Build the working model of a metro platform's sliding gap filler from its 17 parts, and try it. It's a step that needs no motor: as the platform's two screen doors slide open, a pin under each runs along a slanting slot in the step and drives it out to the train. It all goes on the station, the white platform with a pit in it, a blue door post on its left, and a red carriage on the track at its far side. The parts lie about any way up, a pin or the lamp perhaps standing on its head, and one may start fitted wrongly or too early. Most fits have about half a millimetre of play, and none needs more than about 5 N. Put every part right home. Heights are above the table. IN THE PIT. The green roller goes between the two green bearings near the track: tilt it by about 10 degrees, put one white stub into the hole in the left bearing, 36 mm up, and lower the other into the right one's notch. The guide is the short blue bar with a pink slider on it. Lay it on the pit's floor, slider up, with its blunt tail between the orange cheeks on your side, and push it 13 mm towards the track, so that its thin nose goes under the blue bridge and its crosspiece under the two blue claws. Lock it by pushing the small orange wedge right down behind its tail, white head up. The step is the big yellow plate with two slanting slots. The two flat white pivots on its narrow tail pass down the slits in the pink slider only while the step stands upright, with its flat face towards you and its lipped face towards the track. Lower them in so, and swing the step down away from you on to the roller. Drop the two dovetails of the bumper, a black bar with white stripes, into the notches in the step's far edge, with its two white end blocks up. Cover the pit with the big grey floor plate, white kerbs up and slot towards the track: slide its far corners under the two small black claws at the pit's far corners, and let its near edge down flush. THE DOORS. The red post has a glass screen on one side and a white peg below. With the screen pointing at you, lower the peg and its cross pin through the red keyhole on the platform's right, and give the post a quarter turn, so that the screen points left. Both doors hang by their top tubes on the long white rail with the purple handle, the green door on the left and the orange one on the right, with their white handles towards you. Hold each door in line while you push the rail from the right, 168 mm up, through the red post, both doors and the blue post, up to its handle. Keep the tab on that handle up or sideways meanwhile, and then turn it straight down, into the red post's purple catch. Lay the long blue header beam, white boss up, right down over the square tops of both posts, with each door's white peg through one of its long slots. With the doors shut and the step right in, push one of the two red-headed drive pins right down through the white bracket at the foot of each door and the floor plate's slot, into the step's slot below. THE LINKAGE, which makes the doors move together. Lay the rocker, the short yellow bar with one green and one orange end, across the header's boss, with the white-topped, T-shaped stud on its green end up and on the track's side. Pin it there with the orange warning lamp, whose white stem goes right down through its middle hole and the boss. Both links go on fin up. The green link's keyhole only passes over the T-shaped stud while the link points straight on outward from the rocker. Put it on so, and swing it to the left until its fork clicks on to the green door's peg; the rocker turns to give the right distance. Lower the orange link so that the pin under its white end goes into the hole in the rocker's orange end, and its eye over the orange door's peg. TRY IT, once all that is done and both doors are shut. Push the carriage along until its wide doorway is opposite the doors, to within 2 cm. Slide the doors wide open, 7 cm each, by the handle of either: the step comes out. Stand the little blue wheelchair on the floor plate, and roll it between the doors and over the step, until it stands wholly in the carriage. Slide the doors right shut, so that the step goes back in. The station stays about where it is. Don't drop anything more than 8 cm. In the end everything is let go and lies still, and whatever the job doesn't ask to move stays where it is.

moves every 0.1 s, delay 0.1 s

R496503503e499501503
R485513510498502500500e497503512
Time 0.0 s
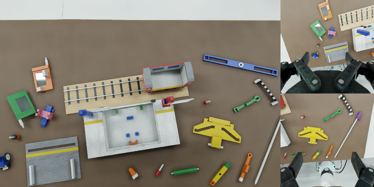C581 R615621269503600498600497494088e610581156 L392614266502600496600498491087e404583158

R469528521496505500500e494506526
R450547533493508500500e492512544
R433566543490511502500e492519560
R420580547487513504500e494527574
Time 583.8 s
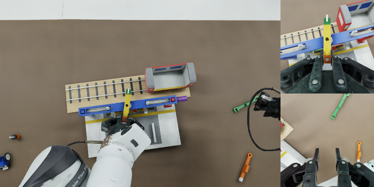C581 R602657264499600500584501446031e658599158 L492670260505587549599500489018e417581140

L505505502
L505504502
L505503502
L505503502
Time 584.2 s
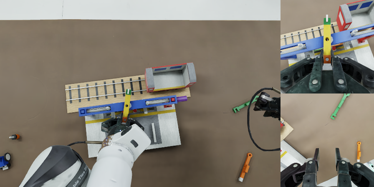C581 R602657264499600500584501446031e658599158 L493670260505587549599500489018e417581140

L505503503
L504503502
L504503502
L503503503
L502503503
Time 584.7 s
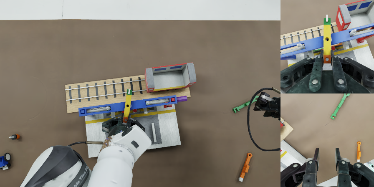C581 R602657264499600500584501446031e658599158 L493670260506587550599500488018e417581140

L502502503
L501501503
L501501502
L500501502
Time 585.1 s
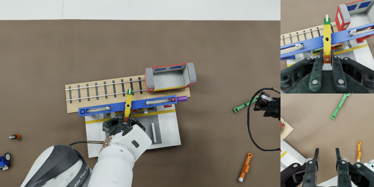C581 R602657264499600500584501446031e658598158 L493671260506587550599500488018e418581141

L500501502
L500501502
hold
hold
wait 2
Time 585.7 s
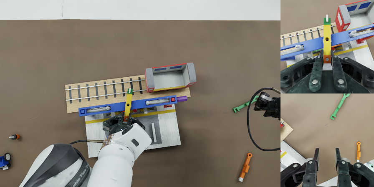C581 R602657264500600500584500446031e658598158 L494671261507587549599499488018e418581141

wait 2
L499500497
L498499495
L498499495500500500514
L498499495500500500511
L498499495500500500511
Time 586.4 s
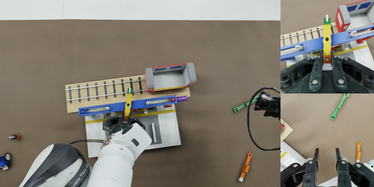C581 R602656264500600500584500445031e658598158 L494671261507587549599499488025e418581141

L498499495
L498498496
L497497496
L497497496
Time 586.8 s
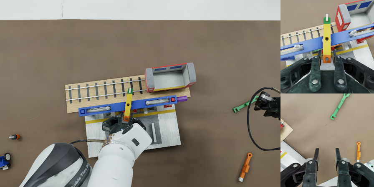C581 R602656264500600500584500446031e658598158 L494671260506587549599499488029e418581141

L497497496
L498497496
L498496496
L498496496
L498497497
L499498498
hold
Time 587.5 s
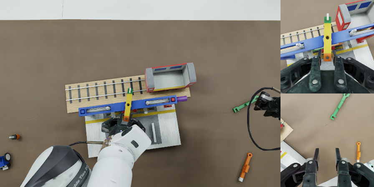C581 R602656264500600500584500446031e658598158 L493671259506587550599499489029e418581140

hold
hold
L500501502
L500501502
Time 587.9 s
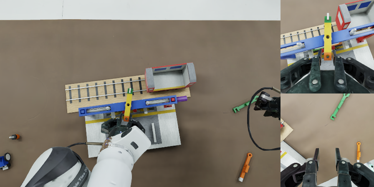C581 R602656264500600500584500446031e658598158 L493670259506587550599499488029e417581139

hold
L501501501
L502501501
L502501500
L502501500
L502501501
L501501501
L501501501
L500492496
L500483492
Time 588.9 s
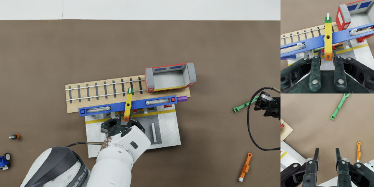C581 R602656264500600500584500446031e658598158 L493670259506587550599499488029e417581139

L495470486
L489458482
L468466481499500502500
L450479482497500503500
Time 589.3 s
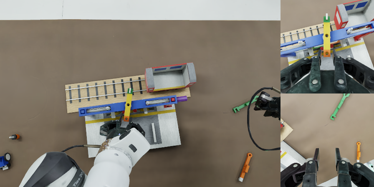C581 R602656264500600500584500446031e658598158 L493665256508588548599498487029e416581135

L428498484494501504508
L414513484492501504508
L408521482491501503508
L407522480491501503500
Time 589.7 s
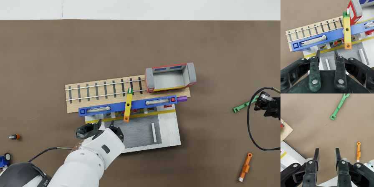C581 R602656264500600500584500446031e658598158 L470665253506592540599499486037e410582126

L408522479491501503500
L410520478490501503500
L411520478490502502500
L412519479490502502500
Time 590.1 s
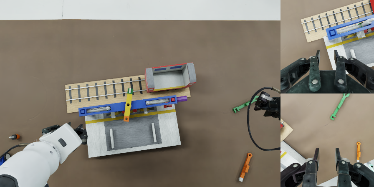C581 R602656264500600500584500446031e658598158 L446672250504595530599500485037e405583121

L411519480491502502500
L410519481491501503500
L409519482491501503500
L408519483490501504500
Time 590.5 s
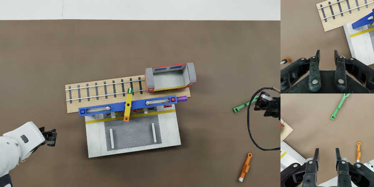C581 R602656264500600500584500446031e658598158 L417680245506598518598498482037e401583118

L406519484490502505500
L406521485490502506500
L409522488489502506500
L413523491489502506500
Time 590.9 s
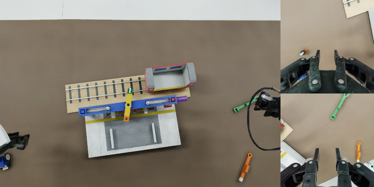C581 R602656264500600500584500446031e658598158 L394685240505599511598497481037e399583119

L428525495490502506500
L441527499491501506500
L461527502493501505500
L475527505495501505500
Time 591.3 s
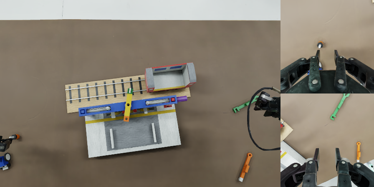C581 R602656264500600500584500446031e658598158 L375694236505600502598496480037e399582127

L483518506497501505500
L487509506499500505500
L488502505499500504500
L489498504500500504500
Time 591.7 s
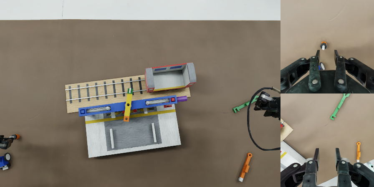C581 R602656264500600500584500446031e658598158 L374699237504600500598496479037e399581132

L489497504500500504500
L489497504500500504500
L490497503500500504500
L492499502
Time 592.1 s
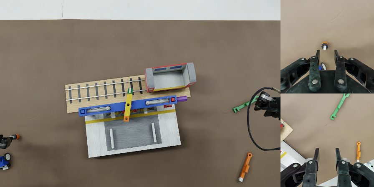C581 R602656264500600500584500446031e658598158 L372698237502600500598498479037e399581132

L496500501
L499501501
hold
hold
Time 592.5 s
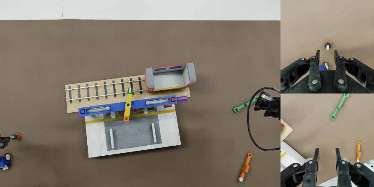C581 R602656264500600500584500446031e658598158 L371698237500600500598500479037e399581133

hold
hold
hold
hold
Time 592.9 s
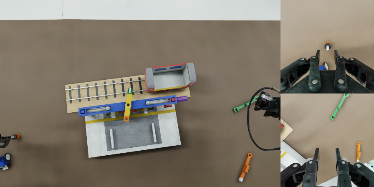C581 R602656264500600500584500446031e658598159 L371698238500600500598500479037e399581134

L500512500
L500524500
L501533499
L502538497
L502533495
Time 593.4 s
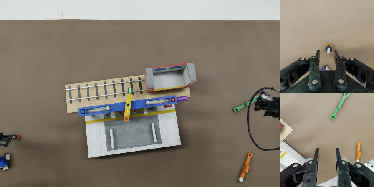C581 R602656264500600500584500446031e658598159 L370703239499600500598501479037e399581137

L502526495
L503515496
L504508496
L505503496501500497500
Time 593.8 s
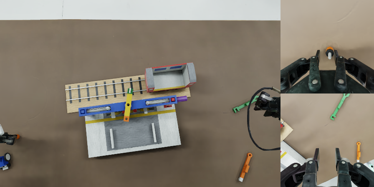C581 R602656264500600500584500446031e658598159 L370710239497600499598502479037e399581143

L505501496501500497500
L505501496501500497500
L505501496501500497500
L506501496501500497500
L506501497501501497500
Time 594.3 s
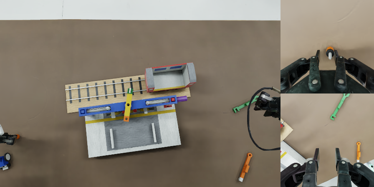C581 R602656264500600500584500446031e658598159 L370711238498600499598501480037e399581143

L505500498
L504498499
L503497499
L502497499
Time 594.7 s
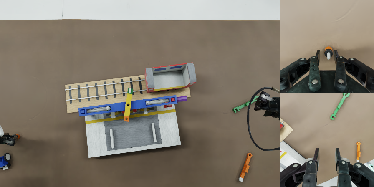C581 R602656264500600500584500446031e658598159 L370712238500600499598500479037e399581143

L502497499
L501498499
hold
hold
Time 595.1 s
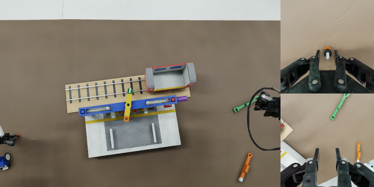C581 R602656264500600500584500446031e658598159 L371711238500600500598500479037e399581142

hold
hold
L500500500500500500462
L500500500500500500462
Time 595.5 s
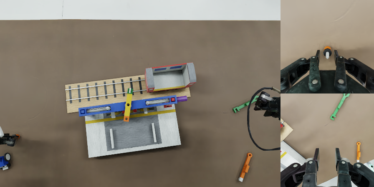C581 R602656264500600500584500446031e658598159 L371711238500600500598500479037e399581142

L500500500500500500463
L500500500500500500479
L500500500500500500491
L500500500500500500491
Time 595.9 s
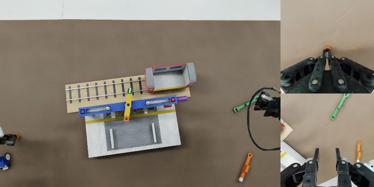C581 R602656264500600500584500446031e658598159 L371711238501600500598499479008e399581140

L499500500500500500491
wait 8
L500490500
L500479500
L506466500500498499491
L511455500500497497491
L533456501500491491491
L553462501500485485491
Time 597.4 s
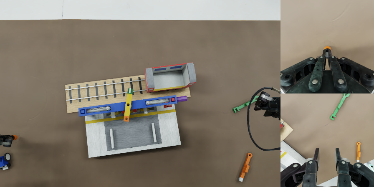C581 R602656264500600500584500446031e658598159 L374702237505600501598495481008e399581135

R488501497499504505500 L570469500499481481491
R477502494498507510500 L578473500498479479491
R457504489496513518500 L581475499496478478491
R441506486495518525500 L582476497495478477491
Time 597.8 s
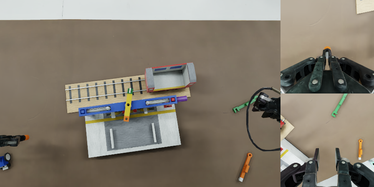C581 R598656262494600498582504442031e658599159 L396693238527596504596473499008e398582127

R430508482493521530500 L582477495493479476491
R425510479491522533500 L582477494492479476491
R423510477488521534500 L582477493491480476491
R422509475486521535500 L582476493490480476491
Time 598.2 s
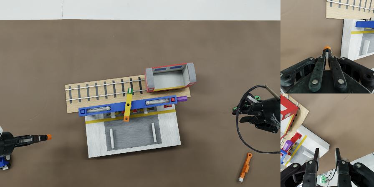C581 R580657259470595495568518429031e661601159 L417687239548587507586452517008e397582124

R422508475484520535500 L582476493488481476491
R421507474483520534500 L581476493487482476491
R422505473481518534500e527537513 L580477494486483476491
R422504472479517534500 L580478495485484476491
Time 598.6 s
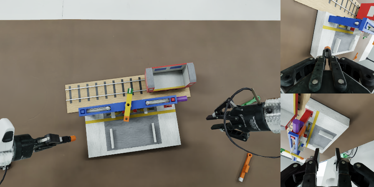C581 R555660252437577490543524413031e668609162 L445678238571570510562431539008e395583123

R424503472478516533500 L580479495484485476491
R425502473476515533500 L580479496483486476491
R426501473475513533500 L579481497482488476491
R427499473474511533500 L578483498481490477491
